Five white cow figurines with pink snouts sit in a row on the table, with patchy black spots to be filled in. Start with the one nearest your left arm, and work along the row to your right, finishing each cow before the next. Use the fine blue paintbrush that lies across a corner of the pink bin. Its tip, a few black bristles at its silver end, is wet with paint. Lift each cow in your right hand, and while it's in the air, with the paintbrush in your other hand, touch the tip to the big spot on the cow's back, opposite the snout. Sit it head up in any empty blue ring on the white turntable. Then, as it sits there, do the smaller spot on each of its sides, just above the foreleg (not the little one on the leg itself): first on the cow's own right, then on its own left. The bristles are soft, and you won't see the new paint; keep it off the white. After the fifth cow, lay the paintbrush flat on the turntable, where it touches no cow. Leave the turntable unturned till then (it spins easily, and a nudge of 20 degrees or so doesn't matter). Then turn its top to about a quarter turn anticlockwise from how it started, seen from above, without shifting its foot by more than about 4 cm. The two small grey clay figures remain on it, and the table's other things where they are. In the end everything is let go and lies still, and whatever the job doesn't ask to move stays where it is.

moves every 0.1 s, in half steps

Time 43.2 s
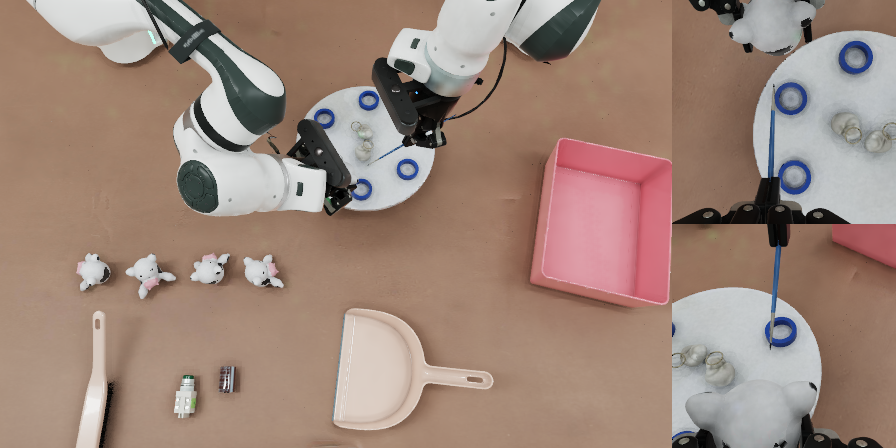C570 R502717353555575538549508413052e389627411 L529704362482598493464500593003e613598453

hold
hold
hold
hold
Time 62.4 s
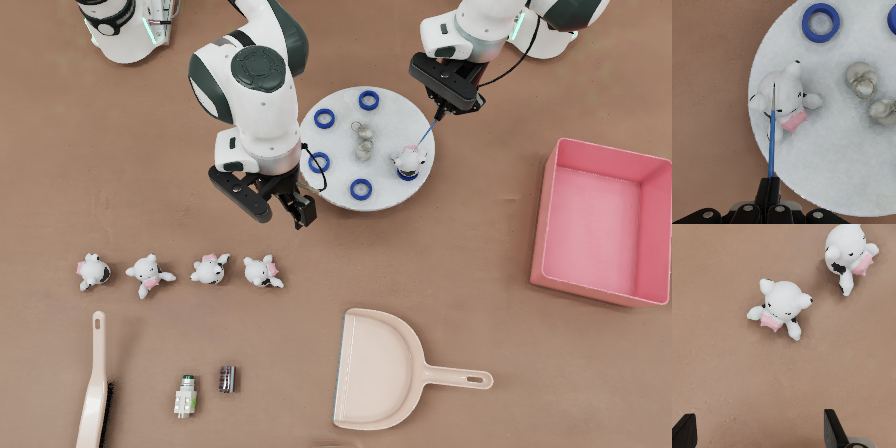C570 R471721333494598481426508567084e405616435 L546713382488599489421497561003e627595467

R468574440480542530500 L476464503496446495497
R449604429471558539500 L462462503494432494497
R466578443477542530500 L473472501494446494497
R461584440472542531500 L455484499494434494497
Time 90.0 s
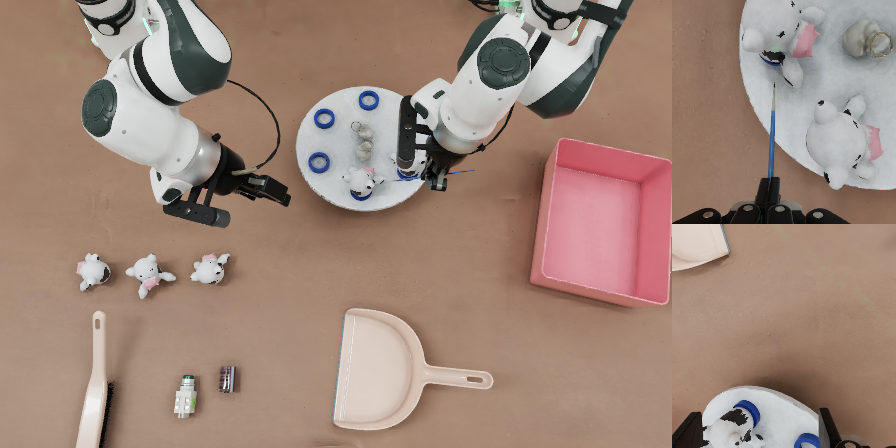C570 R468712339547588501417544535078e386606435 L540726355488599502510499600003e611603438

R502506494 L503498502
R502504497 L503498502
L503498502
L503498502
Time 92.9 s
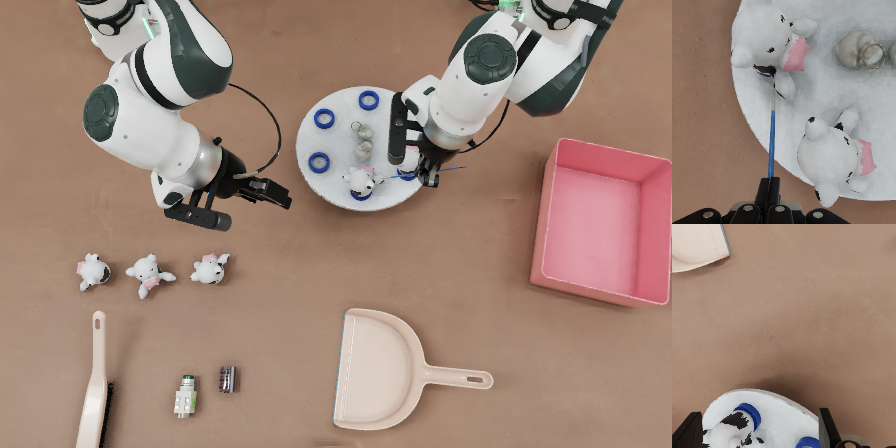C570 R469712338547588501417544535078e386607434 L537726357489599502510499599003e610603438

L478512483
L478512485
L483510489
L489506495
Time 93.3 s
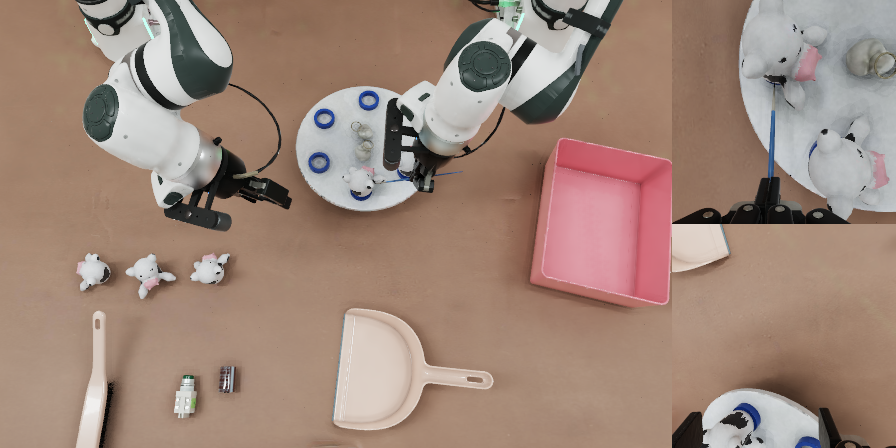C570 R469713338547588501417544535078e386607434 L535728355488599502510499600003e609604435

L497502498
hold
L498498503
L492500504
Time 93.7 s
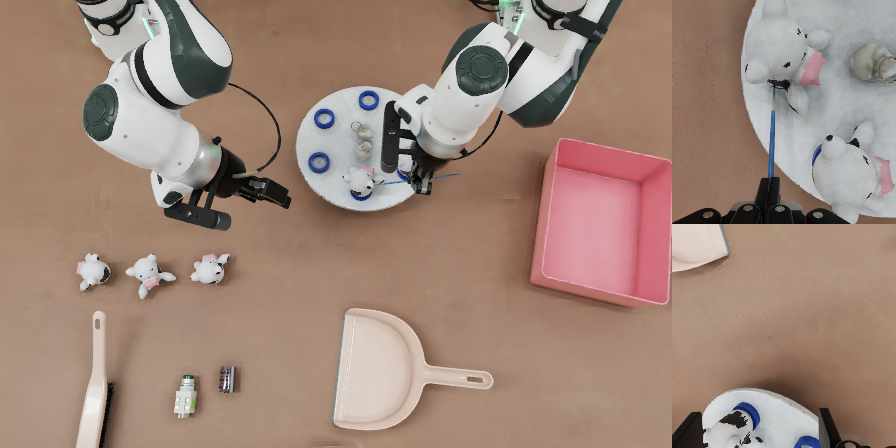C570 R469713338547588501417544535078e386607435 L534728354487599502510499600003e608605434

L494500506
L495500504
hold
hold
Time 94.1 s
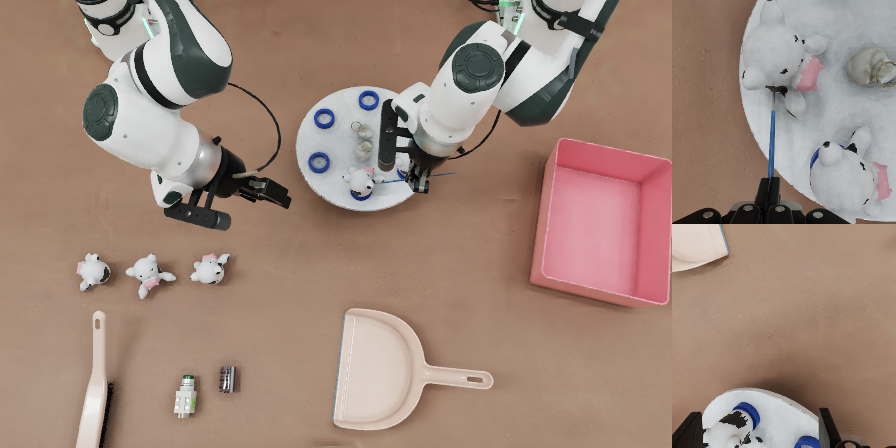C570 R469713338547588501417544535078e386607435 L533728355488599502510500600003e608605434

hold
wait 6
R492504497497496501460 L513496499
R486508495493492500460 L524490497
R451528486480470501461 L548474501500494500497
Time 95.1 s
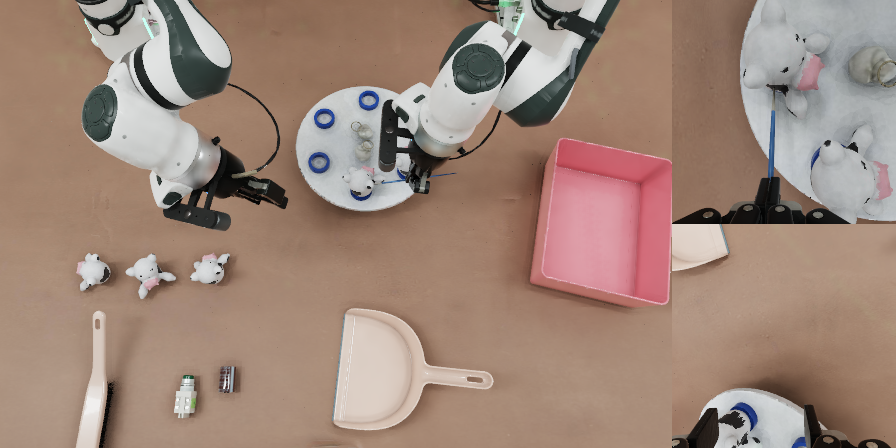C570 R468713338547588501416544531052e386607434 L533728354488599502509500600003e608605435

R421546478470452501478 L569460508500490500497
R383566467457432503494 L565452546499462502497
R358580460450420502500 L555446590501438503497
R352586458446414502500 L524444637501410506497
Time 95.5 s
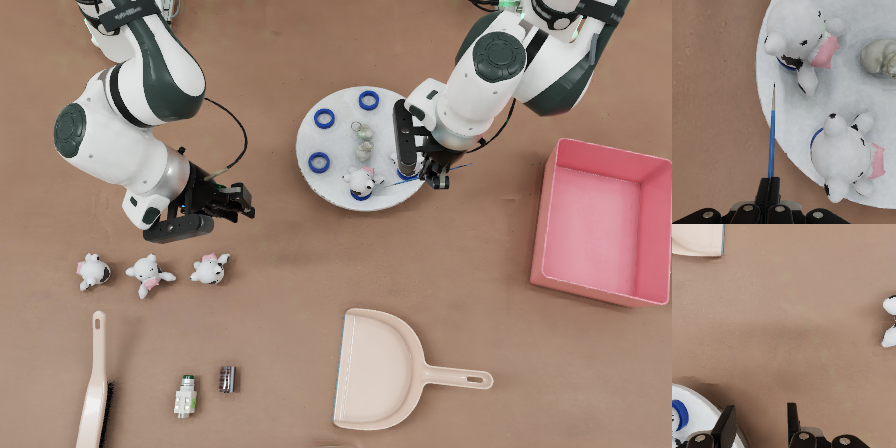C570 R450722334545589499411544491038e383607433 L539724357488599499489500599003e611602441

R398564469461436500500 L510456620498430506497
R401566467460434502500 L496458630497422508497
R447546474471454500500 L501470595498442506497
R431560466464442503500 L482476594498432506497
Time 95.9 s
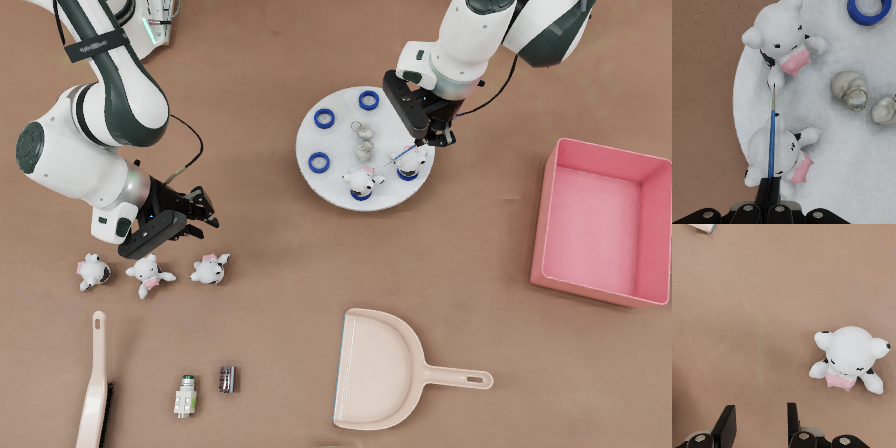C570 R433731331544590496419538455038e379607430 L537719372488599493454501589003e614597455

R454548471473458501500 L484482574498444506497
R425564464466444501500 L467484581497432508497
R448550470476460500500 L476486568497442505497
R431558466470452501500 L462490566496436502497
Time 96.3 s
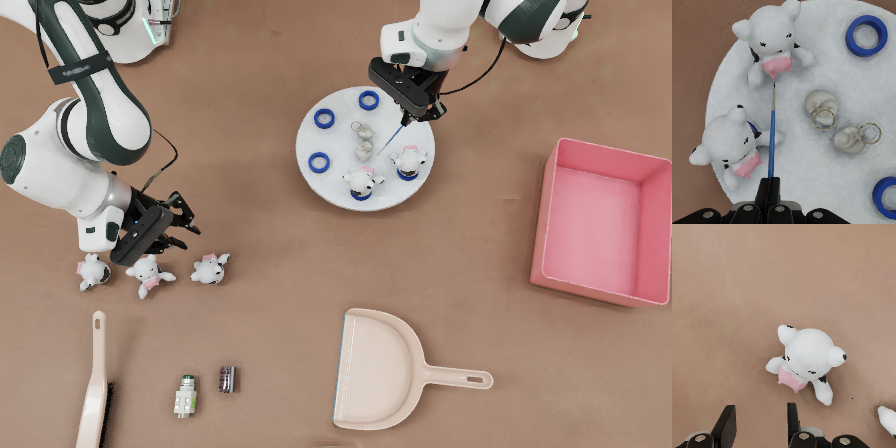C570 R422737328543590494433528431038e376609426 L530718383488599489427499569003e614596461

R457542471478466500500 L467490553494444501497
R442552468472456503500 L454492551494436501497
R462540474480468501500 L458494541494442501497
R471534475483474500500 L442498533494436501497
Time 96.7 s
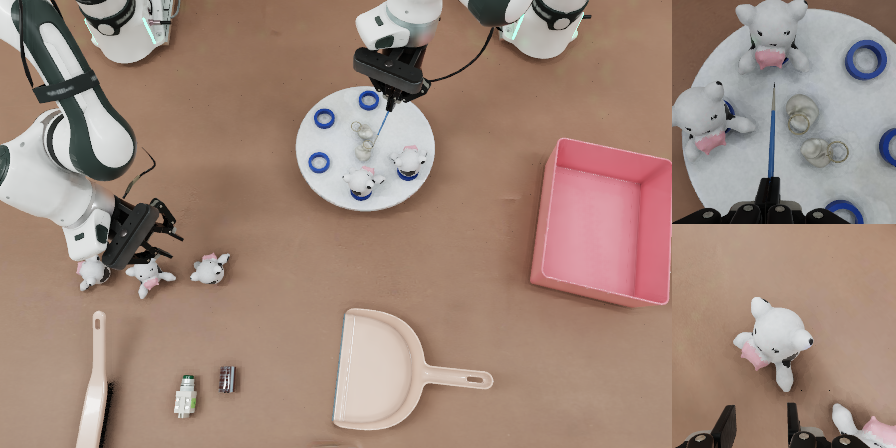C570 R413743326543590493448518417038e373611423 L522718391492598482409500542003e612596463

R489524481489486498500 L439504522497440501497
R493520478489488498500 L424512519500434500497
R499516480492492497500 L427516511503440499497
R501514481494494498500 L410524502504432501497
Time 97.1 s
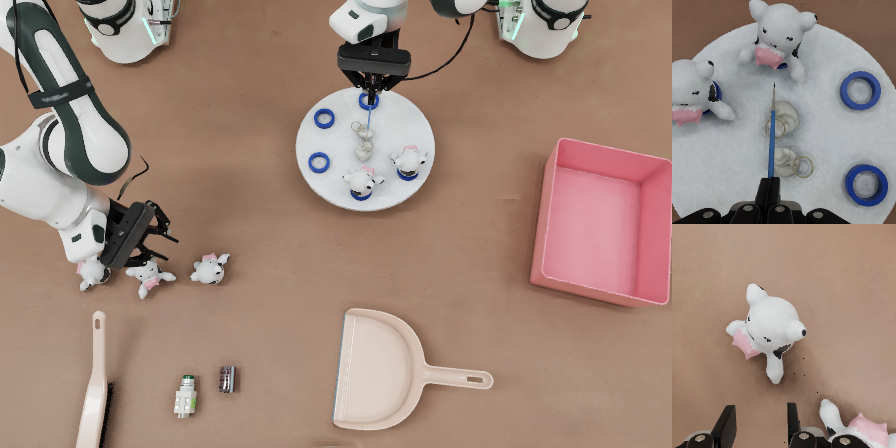C570 R411744326543590492453515413038e372611422 L513718394497597477401499510003e608598457

R504514483 L421526495504442501497
R507514483 L401534489503426499497
R507514483 L421530488504442498497
R506514485 L408536472502428497497
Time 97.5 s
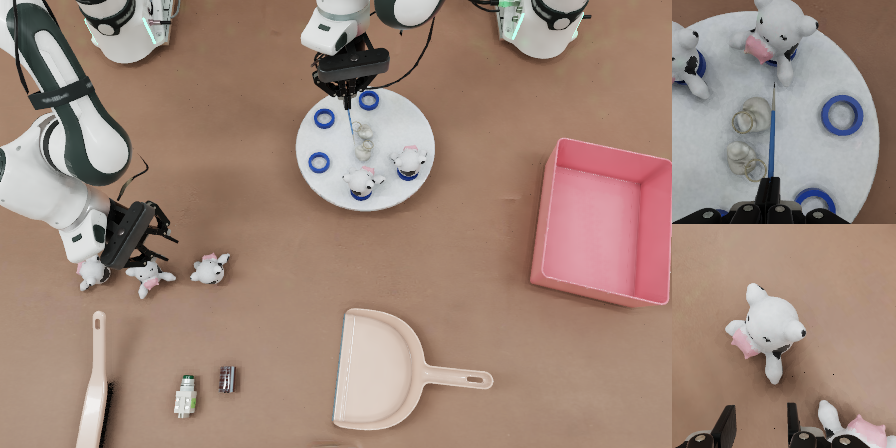C570 R411745325543590492454514412038e372612422 L500721393503597477403498476003e599604444

R506512485 L395544456501416496497
R503508485 L410542447501426496497
R503502488 L429542447502442494497
R504498491 L464534457503466495497
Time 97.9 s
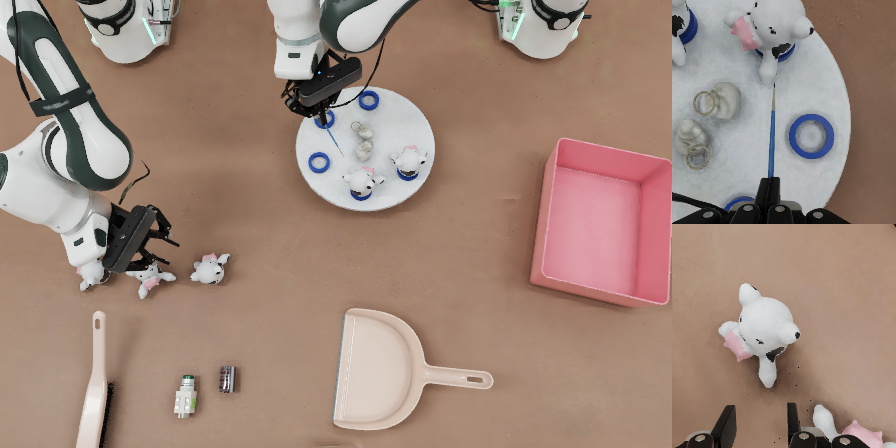C570 R411746324543590491454514412038e372613420 L488727387512597479417498444003e587615433

R503496495 L493520464503482495497
R503496499 L506504477501492496497
R501498503 L511492488
R499498504 L510486500
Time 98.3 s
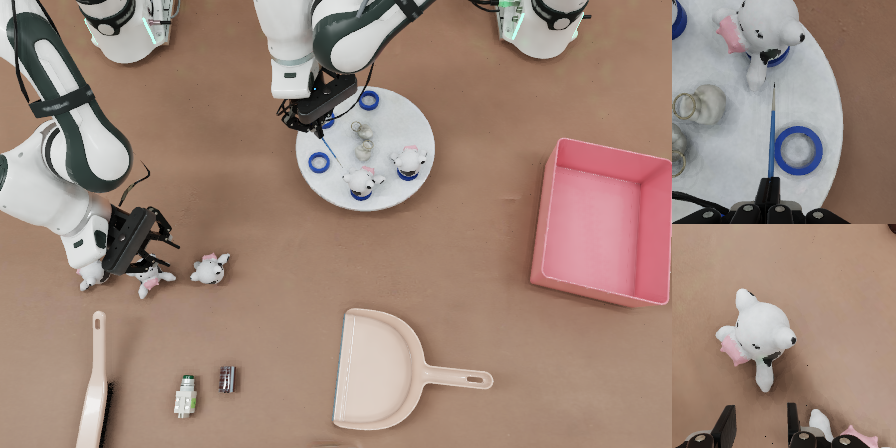C570 R411746323544590491454514412038e372613419 L487731383513597481421499439003e584619429

R499500504 L511488502
R499500504 L509490504
R499500504 L509490504
R499500504 L508490503
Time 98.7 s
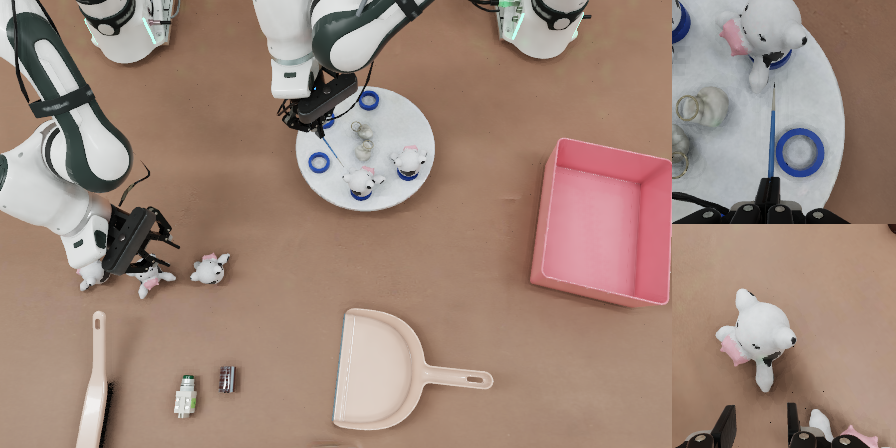C570 R411746323544590491454514412038e372613419 L487730383514597481421500439003e584619430

R499500504 L505490503
R499500504 L503492502
R499500504 L504494501
R499500504 L504498501
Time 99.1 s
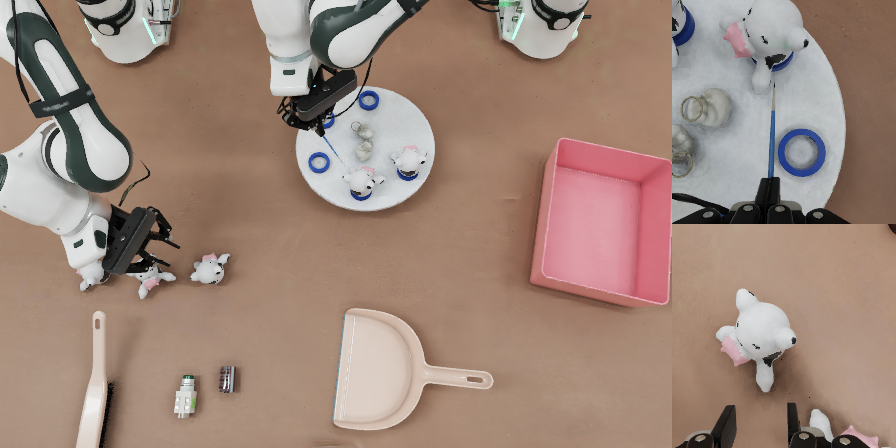C570 R411746323544589491454514412038e372613419 L488729383515597480421500439003e584619430

R499500504
R499500504
L503502502
L503502502
L503502502
L503502502
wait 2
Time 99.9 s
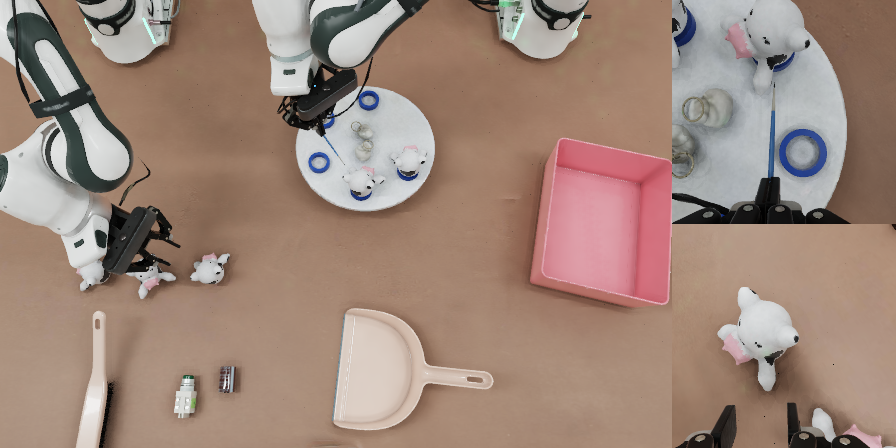C570 R412746323544590491454514412038e372613420 L488729383516597480421500439003e584619430

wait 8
L501504496
L504506491
L509510480
L515514471
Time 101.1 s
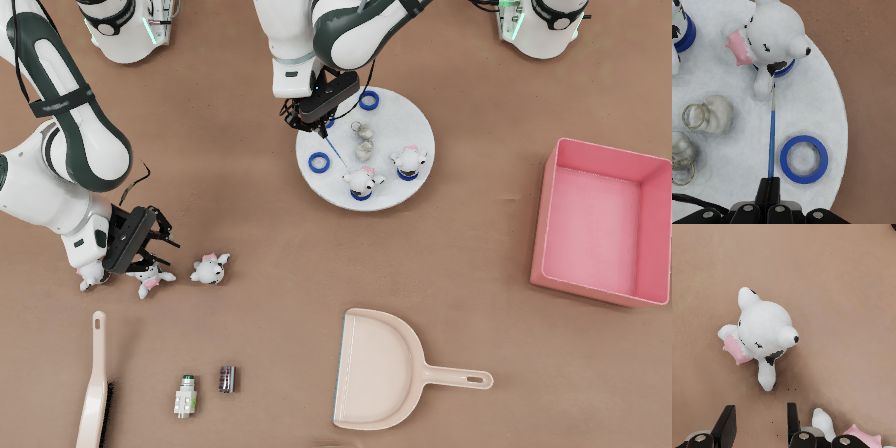C570 R411746323544590491454514412038e372613420 L489729382516597480421500439003e584618430

L511512476
L506510485
L499506494
L494504501
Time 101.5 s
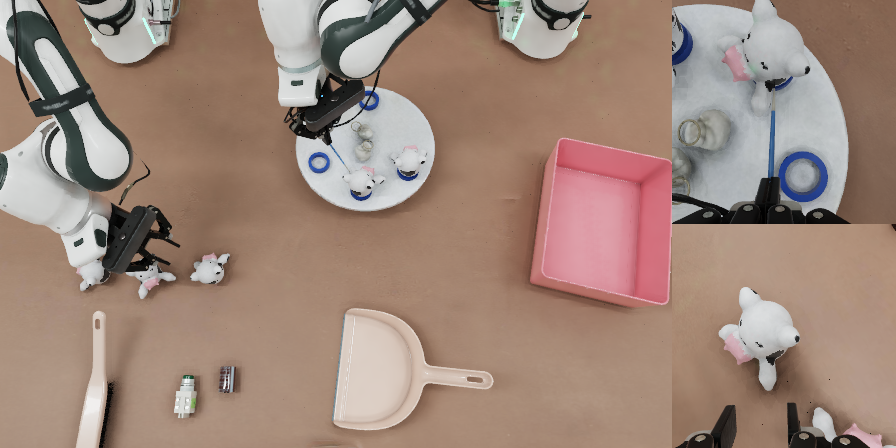C570 R411746324544590491454514412038e372613420 L491731379516597480421500439003e585618429

L494502501
L494502501
L496502502
L496502502
L497502501
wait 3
L502504494
L505506489
L504506491
L504506491
L503504492
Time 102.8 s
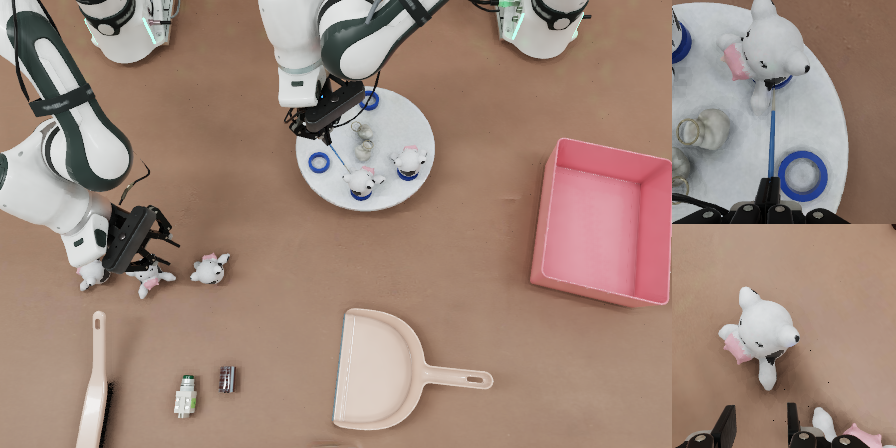C570 R411746324544590491454514412038e372613420 L491731379515597481421500439003e585619429

L503504492
L502502494
L502502494
L501502496
L501502496
hold
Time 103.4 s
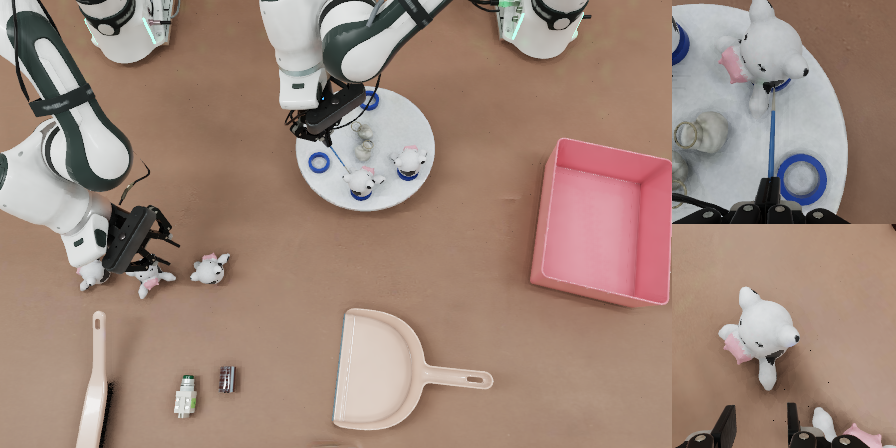C570 R411746324544590491454514412038e372613420 L491731378515597481421500439003e585619428

hold
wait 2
R504506498
R507514497
R522544496
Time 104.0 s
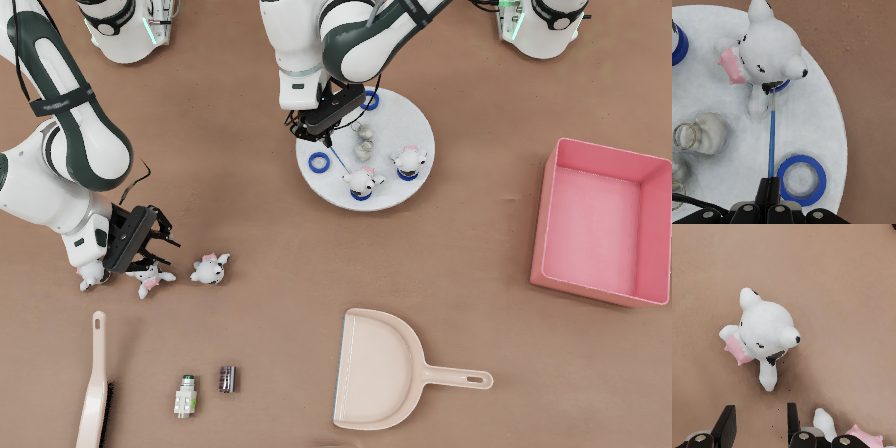C570 R412746324544589491454514412038e372613419 L491731378515597480421500439003e585619428

R534572492
R541590489
R544596484
R538578480
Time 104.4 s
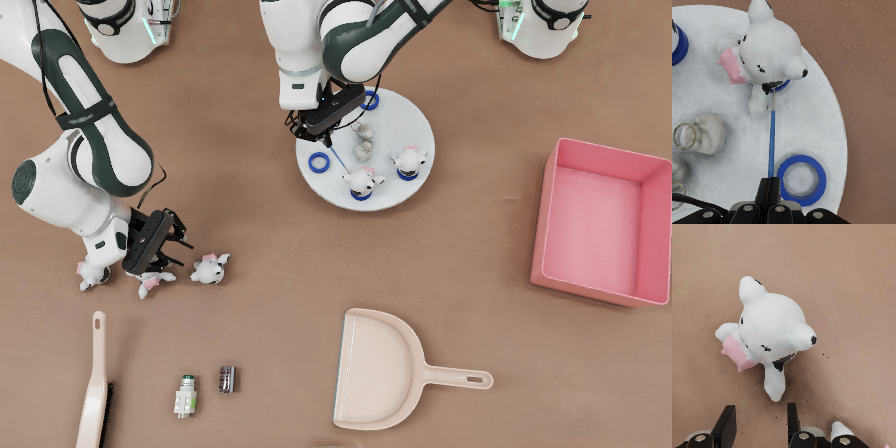C570 R416756325542590492453514413038e374617416 L491731378515597480421500439003e585619428

R530554474
R521534473
R517524475
R516516477
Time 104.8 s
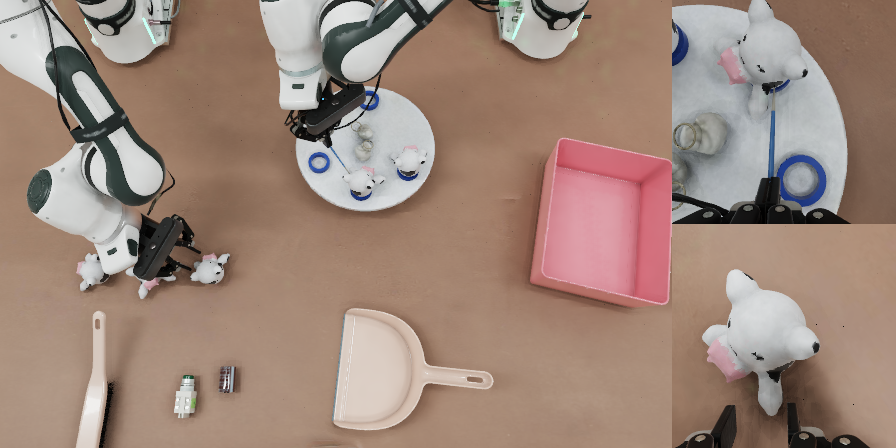C570 R418760324542590492453514413038e376621412 L491731378515597480421500439003e585619428

R515516481
R514516483
R512516482
R511514483
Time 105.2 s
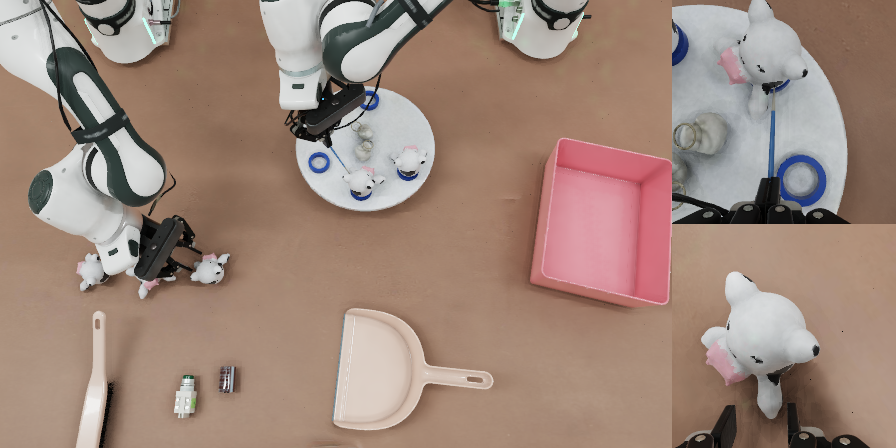C570 R419761324542590492453514413038e376621412 L491731378515597480421500439003e585619428

R511514483
R510514485
R505510489
R501506491
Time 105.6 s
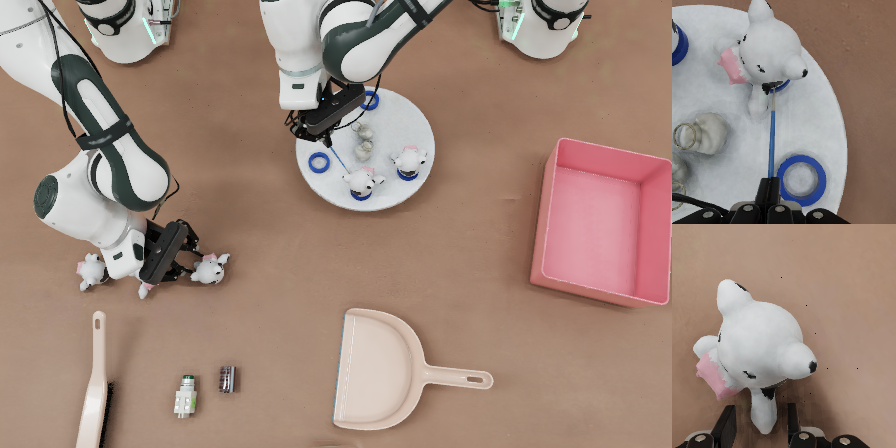C570 R420763322543590491454514412038e376623410 L491731378515597480421500439003e585619428

R498500496
R497496501
R498494503
R499494504
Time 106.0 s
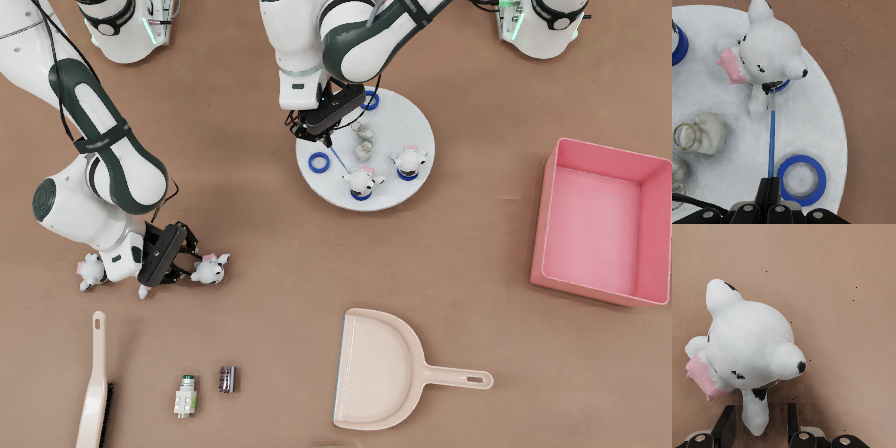C570 R420763321544590491454514412038e375624410 L491731378515597480421500439003e585619428

R501494506
R501494506
R499494504
R499494504
R499494504
R499494504
R499496504
R498496506
R498498506
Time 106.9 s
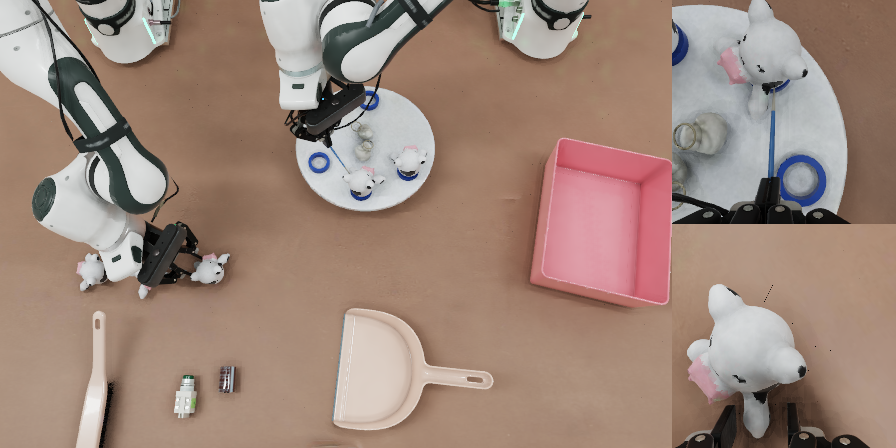C570 R420762321544589491454513412038e375624410 L491731378515597480421500439003e585619428

R497500508
R497500508
R497500508
R498500506
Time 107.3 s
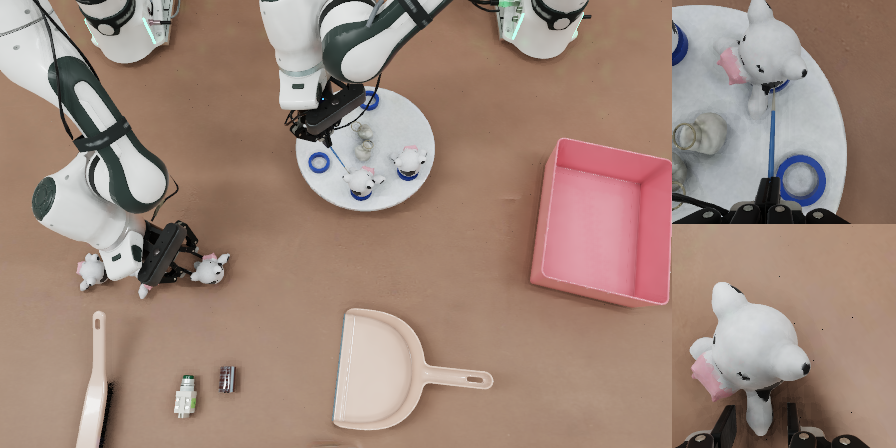C570 R420762322544589491454514412038e375623410 L491731378515597480421500439003e585619428

hold
hold
hold
hold
hold
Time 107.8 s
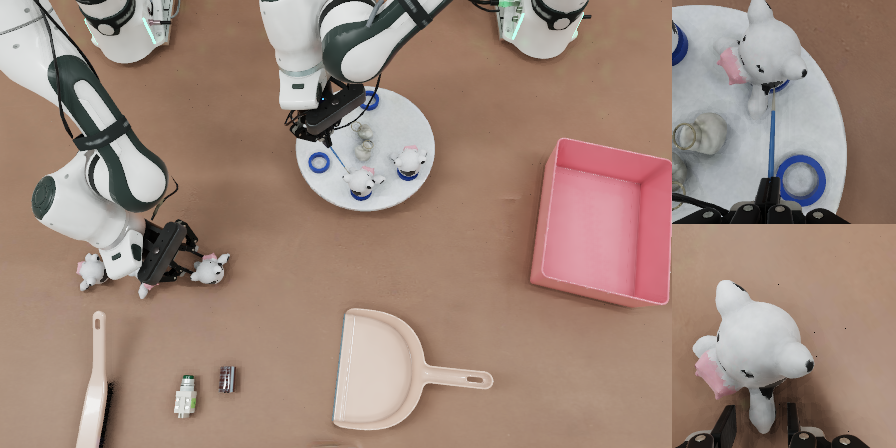C570 R420762322544589491454514412038e375623410 L491731378515597480421500439003e585619428

R499504497500502500462 L494496508
R501506498500502500462 L489492517
R501506498500502500463 L475478534
R502506497500502500480 L463464552
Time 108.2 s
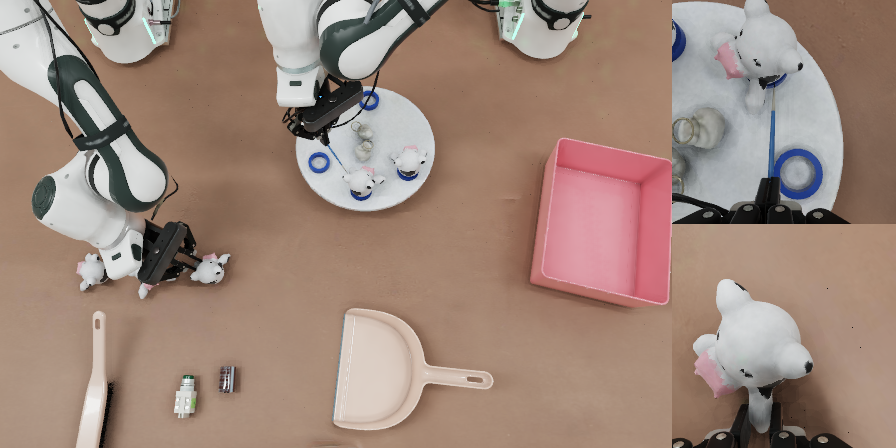C570 R420762322544589491454514412018e375623410 L489730379514597480420499440003e585619429

R502498497500502500482 L468436551
R502492497500502500482 L481414543501500498497
R502462497500500500482 L506390531501510498497
R503432499 L528374523502520497497
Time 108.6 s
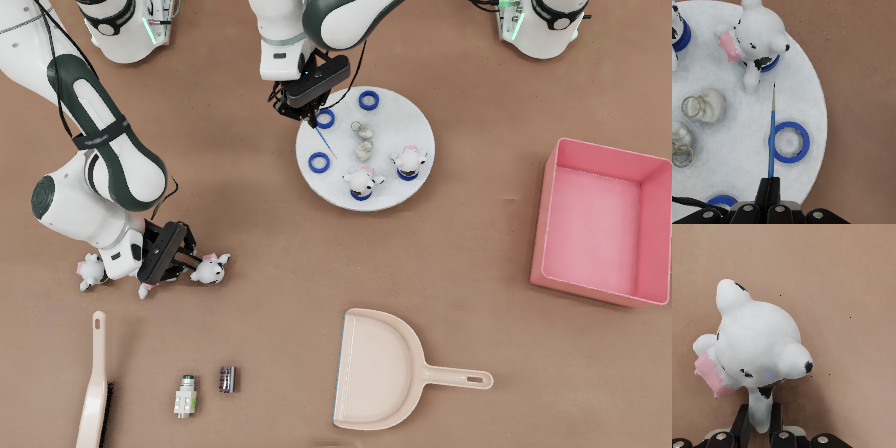C570 R420761322544589491454514412018e375622411 L484719384513596477418498443003e585616433

R517394514501492503490 L559384530502546497497
R529368532500482507490 L585398535502566494497
R561356567498466513490 L614440546499590494497
R586352594496452517490 L636474553496606495497
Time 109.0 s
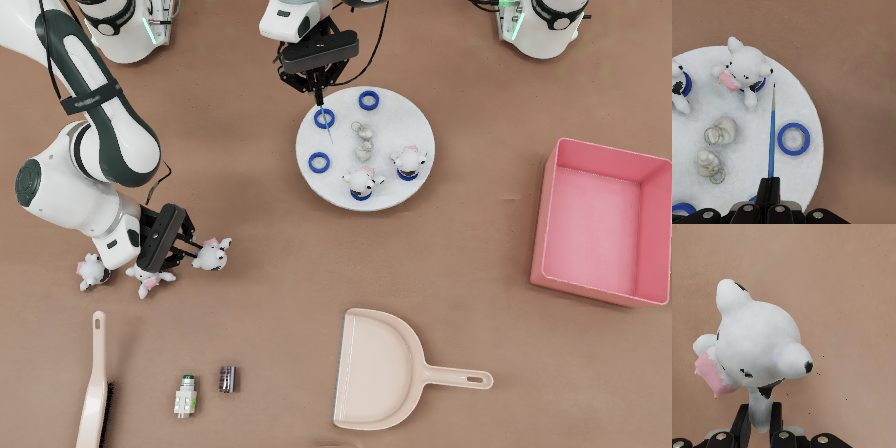C570 R427743326543590497464514408018e376614420 L490704386505596474403498476003e596606442

R604362614496440517490 L647500554493610496497
R573408585497456512490 L632510543492580497497
R572416583497454512490 L628510538489574498497
R538456547496470509490 L597504532491556499497
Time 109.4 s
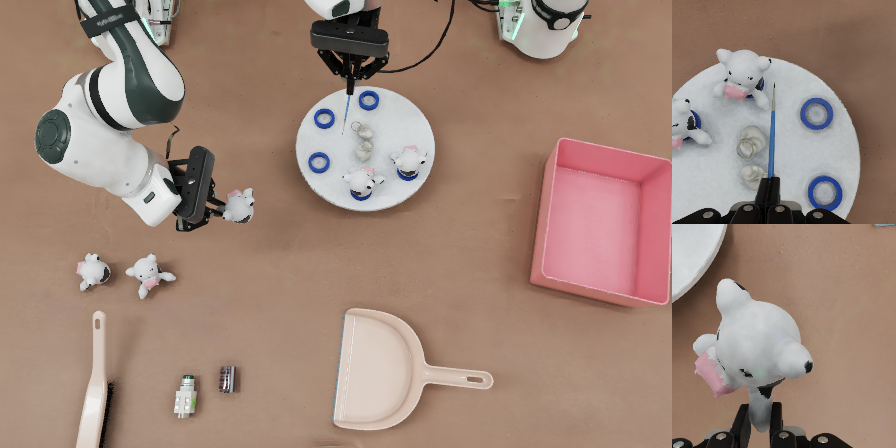C570 R441725342538592507489512401018e378605433 L505705392492596472403499524003e609597459

R558468561497460508490 L591502533493564500497
R544484539498470506490 L578498524492554502497
R568482560498456506490 L584498525493564503497
R550486536497466505490 L575496524493554503497
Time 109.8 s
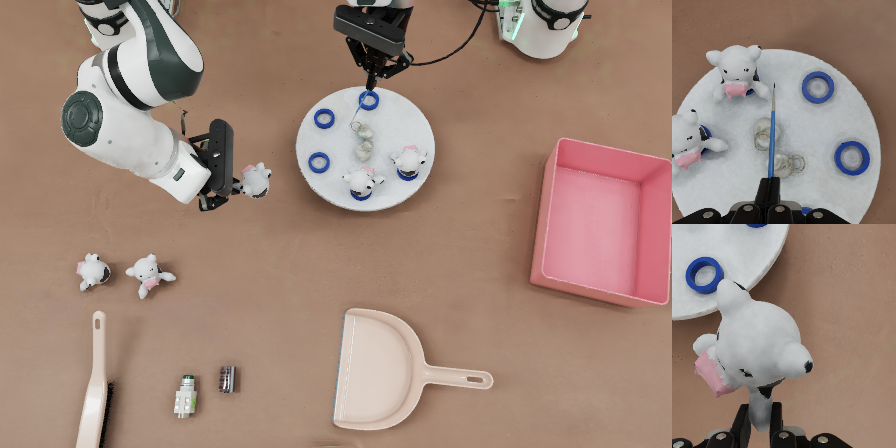C570 R448723352534593514505513401018e379604436 L514706394483595474416500554003e616596471

R573486552498454503490 L581496530495564504497
R555490530496466502490 L571496531496554507497
R576492549497454501490 L585496538494574508497
R594494564498444499490 L592498543496582509497
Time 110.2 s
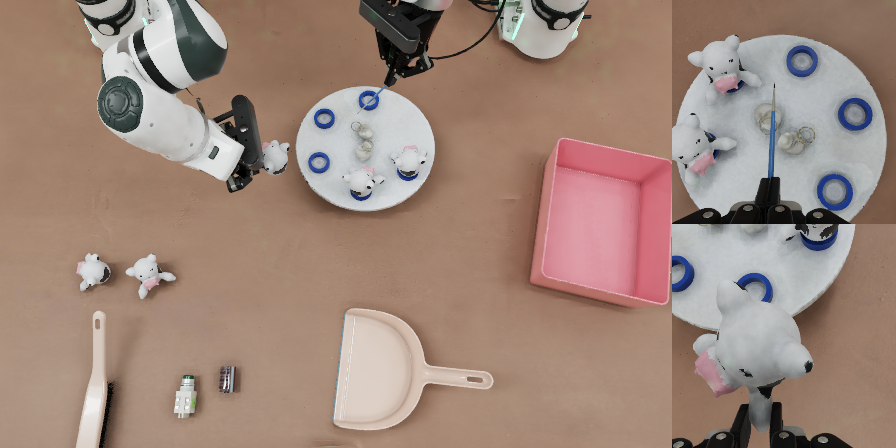C570 R457721362530593521525513404018e381604438 L524706396474594479438500579003e625595477

R615496583501434498490 L601498547496592509497
R633498590503428495490 L588498545498580511497
R640504590504426493490 L570498543499564509497
R635510579507430490490 L530502537502540508497
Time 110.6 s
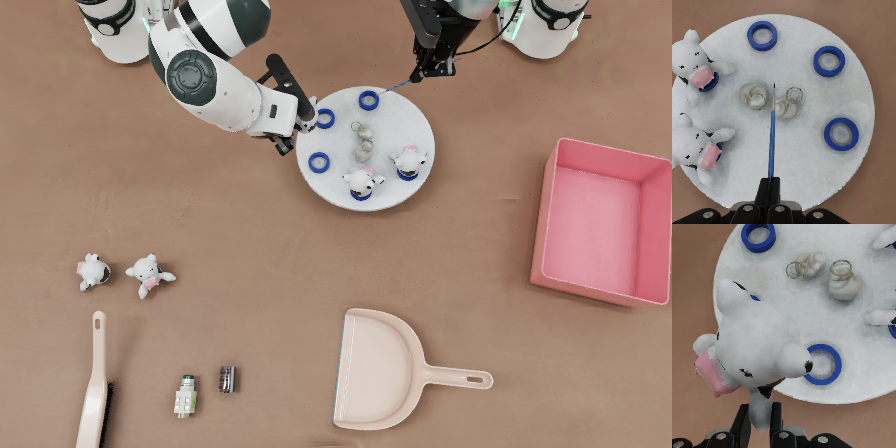C570 R474719381522592532556515419018e386605438 L535707399466593489473502596003e636596478

R631514571508432488490 L496506531503522507497
R603514543508448488490 L471512521504510505497
R582514522507462490490 L459518514504504505497
R553512497504476493490 L465516505
